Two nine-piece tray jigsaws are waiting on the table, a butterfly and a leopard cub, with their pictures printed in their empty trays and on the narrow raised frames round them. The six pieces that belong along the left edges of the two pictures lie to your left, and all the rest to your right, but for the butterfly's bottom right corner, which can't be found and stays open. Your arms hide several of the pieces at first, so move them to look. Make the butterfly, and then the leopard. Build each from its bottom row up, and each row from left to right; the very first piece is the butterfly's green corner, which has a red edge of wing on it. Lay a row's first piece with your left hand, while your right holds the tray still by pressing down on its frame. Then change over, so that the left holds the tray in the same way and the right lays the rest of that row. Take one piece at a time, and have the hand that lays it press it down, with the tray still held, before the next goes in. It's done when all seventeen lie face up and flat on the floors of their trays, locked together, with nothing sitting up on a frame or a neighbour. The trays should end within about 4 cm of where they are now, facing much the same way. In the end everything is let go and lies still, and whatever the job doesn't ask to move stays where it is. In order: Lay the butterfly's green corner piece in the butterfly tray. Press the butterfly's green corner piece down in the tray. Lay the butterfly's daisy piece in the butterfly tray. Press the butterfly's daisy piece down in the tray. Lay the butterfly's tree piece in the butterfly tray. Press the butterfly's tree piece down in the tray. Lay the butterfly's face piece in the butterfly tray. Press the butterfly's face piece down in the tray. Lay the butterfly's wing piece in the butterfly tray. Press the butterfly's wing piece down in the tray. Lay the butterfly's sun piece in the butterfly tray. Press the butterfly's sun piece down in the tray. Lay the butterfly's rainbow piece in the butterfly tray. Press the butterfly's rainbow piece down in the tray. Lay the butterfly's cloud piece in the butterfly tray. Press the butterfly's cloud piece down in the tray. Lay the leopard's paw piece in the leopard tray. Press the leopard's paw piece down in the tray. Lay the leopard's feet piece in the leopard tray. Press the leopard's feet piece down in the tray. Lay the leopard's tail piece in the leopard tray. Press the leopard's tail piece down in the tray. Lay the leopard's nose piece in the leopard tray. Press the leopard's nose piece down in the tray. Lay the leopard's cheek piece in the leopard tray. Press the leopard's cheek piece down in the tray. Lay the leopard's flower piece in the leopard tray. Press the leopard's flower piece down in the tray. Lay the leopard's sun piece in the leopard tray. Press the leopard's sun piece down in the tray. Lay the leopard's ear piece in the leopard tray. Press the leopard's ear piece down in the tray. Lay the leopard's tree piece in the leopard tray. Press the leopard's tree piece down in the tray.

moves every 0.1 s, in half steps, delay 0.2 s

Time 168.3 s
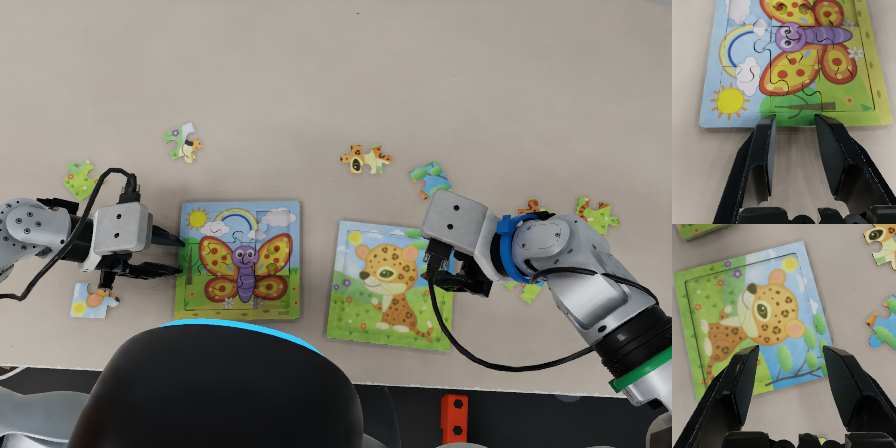C572 R529662291447583518536502593049e568611243 L455669293574567501502500400029e411611258

R568494496502510502500 L493514489493498505500
R586494493502514500500 L493514489493500505500
R562494496502510502500 L493514489493500505500
R564492496504510501500 L493514489493498505500
R572494493502512502500 L493514489495498505500
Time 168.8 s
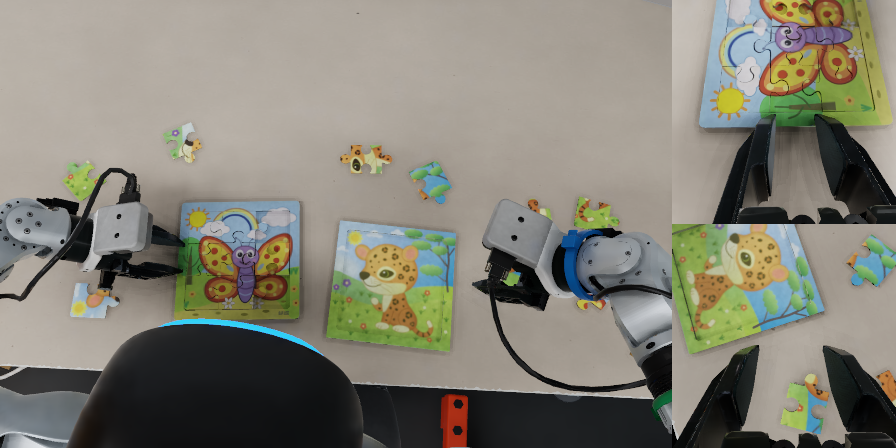C572 R543662289448583522542502591049e569607236 L455669293574567501501500400029e411611258

R590494491502516500500 L493514489495498505500
R568492496502512500500 L493516489493498505500
R570492493504512500500 L493516489493498505500
R577494490502512500500 L493516489493498505500
R587496489502516500500 L493514489493500505500
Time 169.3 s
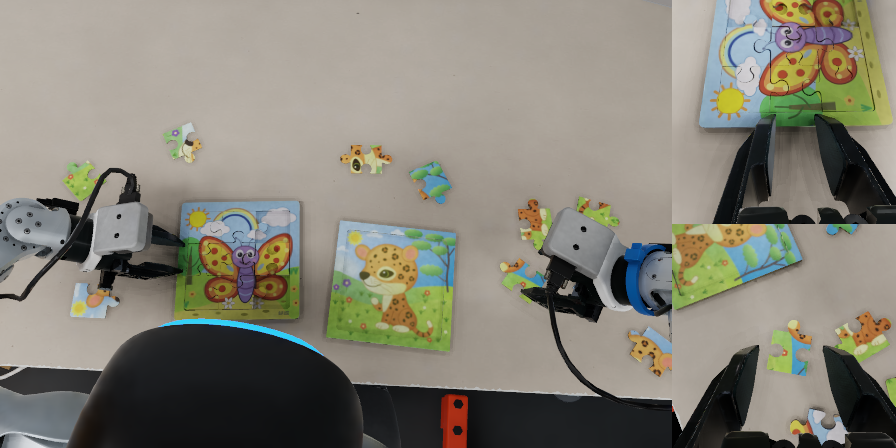C572 R557662287449582526548502588049e569607234 L455669293574567501502500400029e411611258

R569496491502514500500 L493514489493500505500
R561502490502512498500 L493514489493498505500
R553510489500512498500 L493514489493498505500
R551512492500512498500 L493514489493498505500
R545508492500510498500 L493514489493498505500
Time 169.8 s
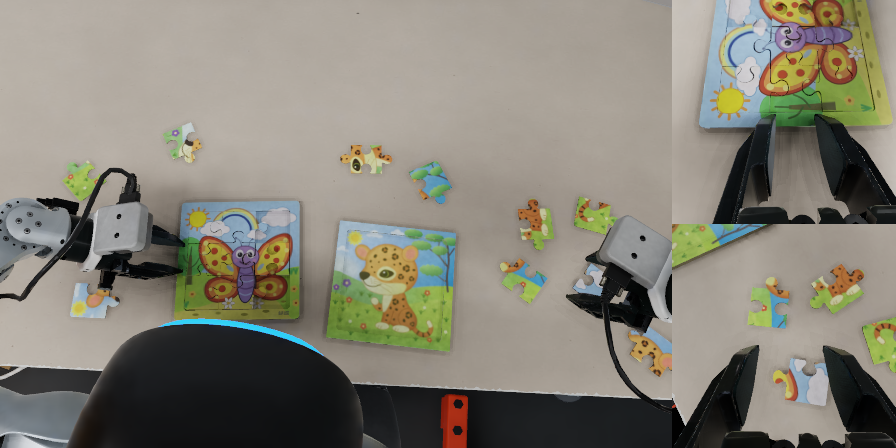C572 R570663285450581530554502584049e569610235 L455669293574567501501500400029e411611258

R539506491500510498500 L493514489495498505500
R531506490500508496500 L493514489493498505500
R527506493500508496500 L493516489493498505500
R522506495500508498500 L493516489493498505500
R523508493500508498500 L493514489493498505500
